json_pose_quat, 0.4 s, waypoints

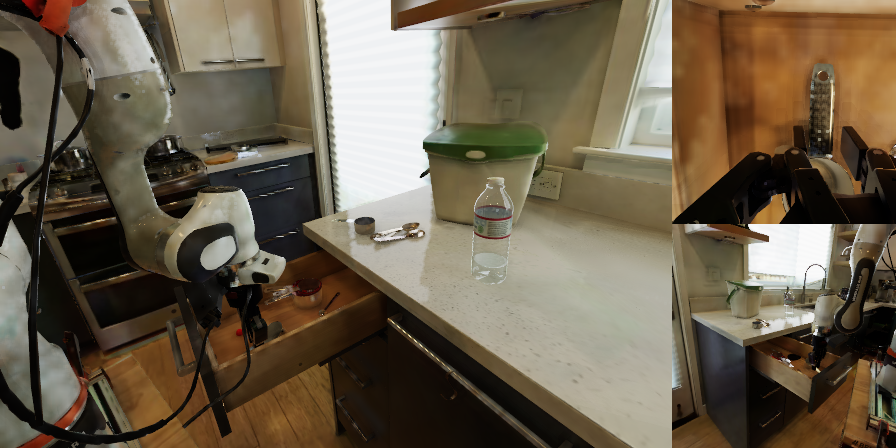R 326 43 -119, 0 0 -100, 23 97 0, 33. Camera 77 -487 380, 64 65 -40, 69 -72 -8
{"arm": {"position": [0.326, 0.043, -0.119], "rotation": [0.001, -0.117, -0.993, -0.001], "gripper": 0.033}}

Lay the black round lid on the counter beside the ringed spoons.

{"arm": {"position": [0.330, 0.041, -0.085], "rotation": [0.001, -0.072, -0.997, 0.001], "gripper": 0.032}}
